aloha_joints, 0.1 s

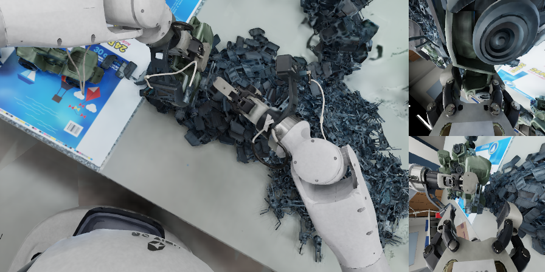R joints -48 -37 46 -117 19 31 36, 467 -55 196, 51 73 -45, 29 -64 -72, 99. L joints -9 -60 21 -81 119 -22 36, 521 33 148, 19 -54 -82, 4 84 -54, 62. Camera 143 55 882, 29 -13 -95, 29 -93 22
[-0.150, -1.048, 0.366, -1.412, 2.082, -0.391, 0.623, 0.49, -0.838, -0.653, 0.799, -2.033, 0.337, 0.539, 0.622, 0.78]

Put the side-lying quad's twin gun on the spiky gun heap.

[-0.078, -1.016, 0.310, -1.331, 1.945, -0.428, 0.582, 0.17, -0.886, -0.685, 0.824, -2.040, 0.383, 0.580, 0.565, 0.79]
